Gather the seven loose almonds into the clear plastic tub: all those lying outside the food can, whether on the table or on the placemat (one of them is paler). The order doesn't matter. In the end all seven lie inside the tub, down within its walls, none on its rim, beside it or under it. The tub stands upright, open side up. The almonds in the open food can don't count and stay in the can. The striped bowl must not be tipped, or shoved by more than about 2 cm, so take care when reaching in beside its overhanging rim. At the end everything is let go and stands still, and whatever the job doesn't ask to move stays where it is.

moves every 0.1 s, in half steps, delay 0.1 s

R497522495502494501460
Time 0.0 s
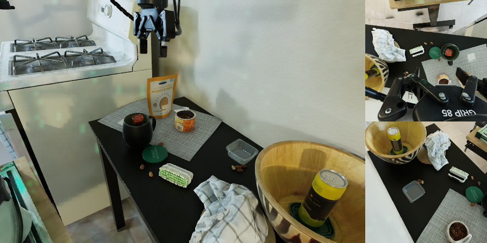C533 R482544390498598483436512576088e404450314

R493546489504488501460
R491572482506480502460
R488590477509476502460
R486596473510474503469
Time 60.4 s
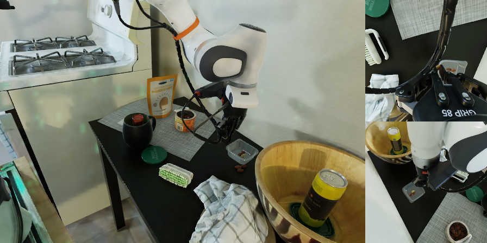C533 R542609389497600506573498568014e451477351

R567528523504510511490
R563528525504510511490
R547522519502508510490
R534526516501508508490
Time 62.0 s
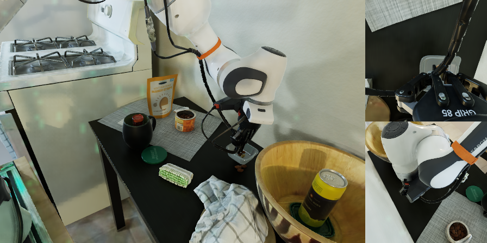C533 R554622393493599507576501565014e463494355

R505494504502506504490
R503496503502506504490
R503496503502506504490
R502496501502506504490
R503496503502506504490
R503496503502506504490
R503496503502506504490
R502496501502506504490
R502496501502506504490
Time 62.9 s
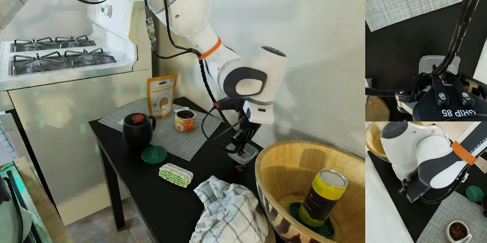C533 R555622393493599507576501565014e463494355

R502496501502506504490
R500496500502504504490
hold
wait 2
R499496502502504504514
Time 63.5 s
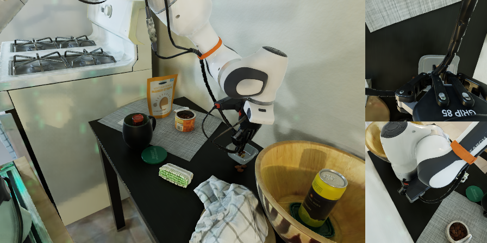C533 R555622393493599508577500564014e464494355

R500496500500504503509
R500498500500502503509
hold
hold
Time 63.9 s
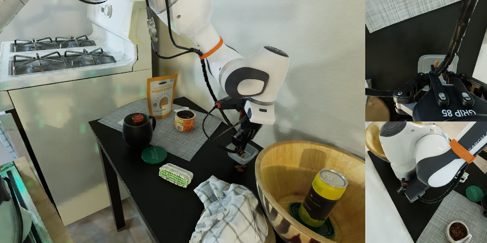C533 R555622393492599509578500563023e464494354

hold
hold
hold
hold
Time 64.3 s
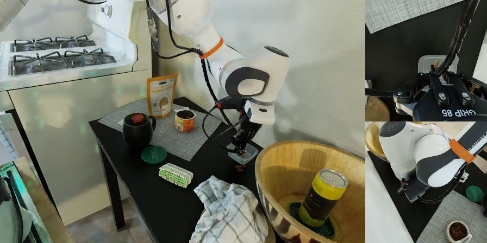C533 R555622394492599509578501563023e464495354

hold
R500478497500502500518
R502456494500502500518
R500434484497510500516
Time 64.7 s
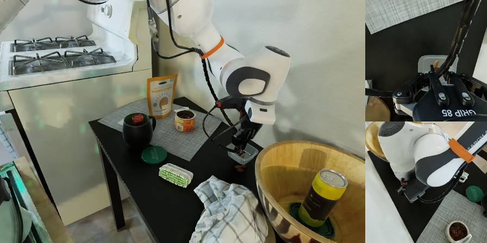C533 R555621394491599509578501563030e464494354

R498414475493516502506
R492414459489528501500
R489424448486536501500
R481450439486542498500
